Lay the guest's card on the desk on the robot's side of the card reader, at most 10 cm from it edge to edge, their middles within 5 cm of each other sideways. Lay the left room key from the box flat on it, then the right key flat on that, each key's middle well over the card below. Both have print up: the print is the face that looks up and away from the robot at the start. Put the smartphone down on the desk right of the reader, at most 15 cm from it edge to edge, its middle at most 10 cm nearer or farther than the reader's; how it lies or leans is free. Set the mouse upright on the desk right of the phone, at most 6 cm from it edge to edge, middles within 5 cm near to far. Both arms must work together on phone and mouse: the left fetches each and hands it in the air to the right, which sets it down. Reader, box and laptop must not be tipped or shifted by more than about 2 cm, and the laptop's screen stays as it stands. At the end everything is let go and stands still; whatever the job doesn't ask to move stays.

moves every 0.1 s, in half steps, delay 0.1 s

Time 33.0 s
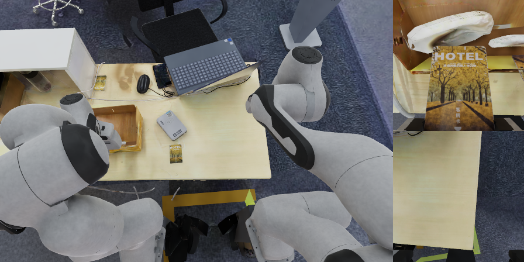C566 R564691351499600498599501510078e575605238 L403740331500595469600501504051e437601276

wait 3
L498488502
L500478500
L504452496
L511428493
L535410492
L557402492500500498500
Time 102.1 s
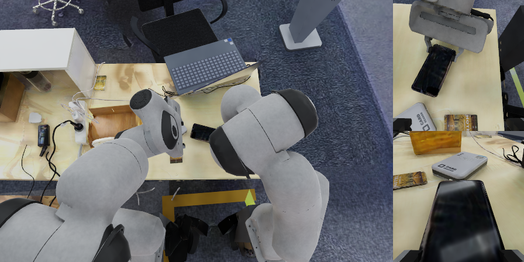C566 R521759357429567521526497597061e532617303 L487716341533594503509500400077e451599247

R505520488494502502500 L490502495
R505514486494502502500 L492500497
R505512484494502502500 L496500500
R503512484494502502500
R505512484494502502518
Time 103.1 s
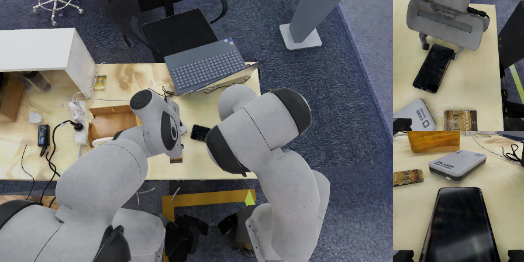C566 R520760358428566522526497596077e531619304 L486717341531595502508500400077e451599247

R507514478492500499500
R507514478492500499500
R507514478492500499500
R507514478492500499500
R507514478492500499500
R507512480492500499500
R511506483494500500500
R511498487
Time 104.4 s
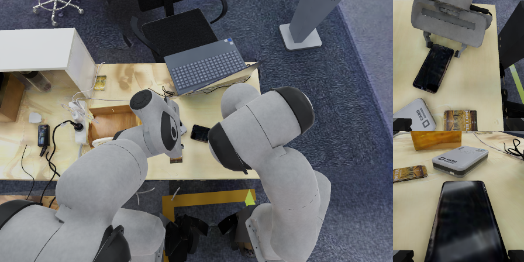C566 R524759356429567520525499597077e535616304 L486717341531595502508500400077e451599247

R533412490 Le510502497
R525414490 Le510502495
R519420487
R511434485 L506498498
R505448484 L508498497
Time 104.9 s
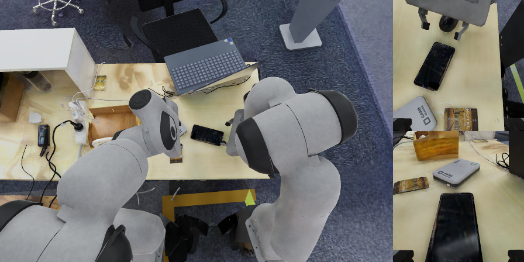C566 R529747357429567521526498597077e547608299 L485717341531595503509500400077e451600247

R501464484 L508498497
R499478484 L508498497
R499486484 L508498497
R501492484494500498500 L508498497
R501492486494500498500 L506498496
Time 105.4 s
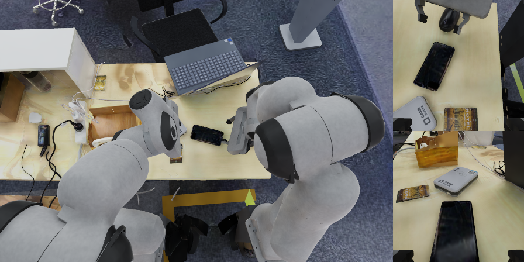C566 R529744357428566521526498597077e554605296 L485717341530595502509500400077e452600247

R501492486494500498500 L506498498
R501492488494502498500
R501492488
R501492488
R501492488
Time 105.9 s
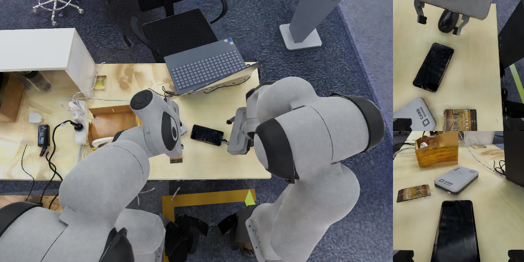C566 R529744357428566521526498596077e554605296 L486716341531595502509500400077e452600246

R501492488
R501492488
R501492492
R500496496
hold
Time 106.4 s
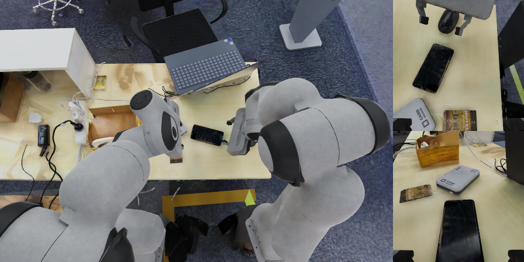C566 R529743355429567520527500596077e555604294 L486716341531595502509500400077e452600246

hold
hold
hold
hold
hold
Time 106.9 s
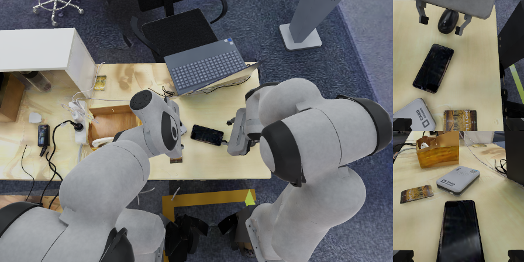C566 R529743355428567520527500596077e556604294 L486716341531595502508500400077e452600246

hold
hold
hold
hold
hold
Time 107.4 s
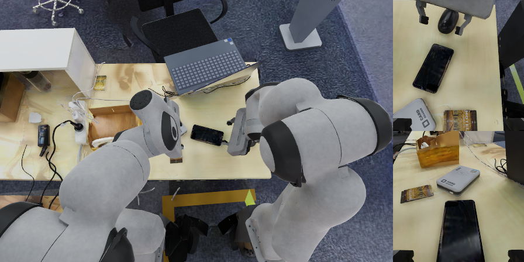C566 R529743355429567520527500596077e556604294 L486716341531595502508500400077e452600246

hold
hold
hold
hold
hold
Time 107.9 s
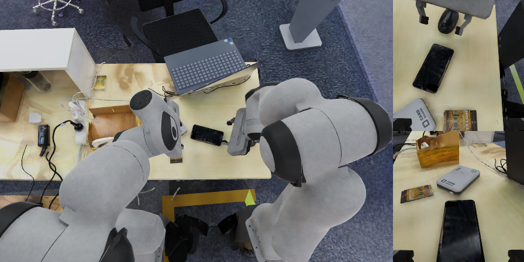C566 R529743355429567520527500596077e556604294 L486716341531595502508500400077e452600246

done
